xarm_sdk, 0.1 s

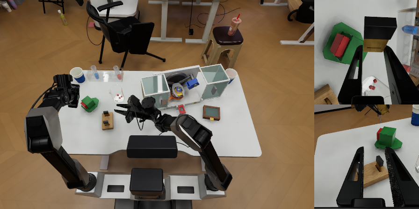R 308 162 182, 24 97 -7, 97 -25 -8, 26. L 413 406 136, 57 25 -78, 82 -13 56, 26. Camera -93 -26 896, 51 -1 -86, 0 -100 1
right.set_servo_cartesian([308.4, 162.2, 181.5, -131.6, -84.0, 27.3])
right.set_gripper_position(236)
left.set_servo_cartesian([413.2, 406.1, 136.3, 144.7, -16.2, 91.9])
left.set_gripper_position(231)

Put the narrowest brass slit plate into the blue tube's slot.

right.set_servo_cartesian([309.7, 160.9, 179.3, -131.5, -83.8, 26.5])
right.set_gripper_position(238)
left.set_servo_cartesian([387.3, 374.7, 158.7, 143.5, -30.2, 77.7])
left.set_gripper_position(126)
